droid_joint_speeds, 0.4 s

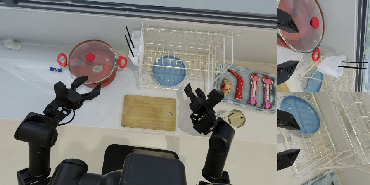R joints 5 -11 -10 -136 -72 62 -49, 481 -210 119, 79 10 -60, -14 -93 -34, 53. L joints 21 32 40 -146 48 65 -19, 423 294 198, 80 -37 -47, -38 -92 7, 75. Camera 147 35 1019, 29 4 -96, 13 -99 0

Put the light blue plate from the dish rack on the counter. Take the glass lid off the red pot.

[-0.23, 0.02, 0.17, 0.34, -0.13, -0.40, -0.18, 0.76, -0.86, 0.60, -0.43, 0.68, 0.13, 0.43, 0.14, 0.31]
